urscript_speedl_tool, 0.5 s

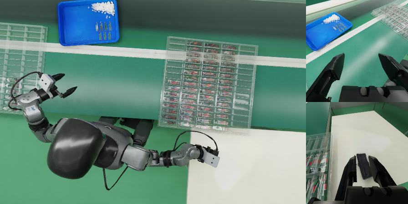R 300 790 -255, 82 50 -27, -31 1 -95, 29. L -389 701 108, 59 59 56, 72 -7 -69, 80. Camera 871, -1 100 2, 100 1 0

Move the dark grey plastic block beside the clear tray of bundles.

speedl(in_tool([-0.040, 0.011, 0.034, 0.16, -0.14, -0.12]), a=5) # right
rq_move(1) # right
speedl(in_tool([0.000, 0.000, 0.000, 0.00, 0.00, 0.00]), a=5) # left
rq_move(0) # left
